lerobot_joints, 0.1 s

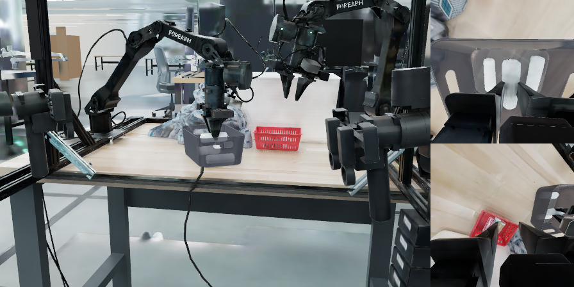R joints 19 83 72 -67 0 -102, -84 -178 178, -6 20 -98, -47 86 21, 33. L joints -19 133 113 -70 1 -48, -165 39 68, 0 0 -100, -89 -45 0, 17. Camera -1329 -149 316, 96 15 -22, 16 -99 0
{"right_j1.pos": 19.0, "right_j2.pos": 83.1, "right_j3.pos": 72.1, "right_j4.pos": -66.7, "right_j5.pos": 0.1, "right_j6.pos": -101.8, "right_grip.pos": 41, "left_j1.pos": -18.7, "left_j2.pos": 132.7, "left_j3.pos": 113.2, "left_j4.pos": -70.4, "left_j5.pos": 1.2, "left_j6.pos": -48.2, "left_grip.pos": 21}

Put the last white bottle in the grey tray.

{"right_j1.pos": 19.0, "right_j2.pos": 83.1, "right_j3.pos": 72.1, "right_j4.pos": -66.7, "right_j5.pos": 0.0, "right_j6.pos": -101.8, "right_grip.pos": 42, "left_j1.pos": -18.8, "left_j2.pos": 133.3, "left_j3.pos": 107.6, "left_j4.pos": -63.7, "left_j5.pos": 1.1, "left_j6.pos": -48.3, "left_grip.pos": 0}
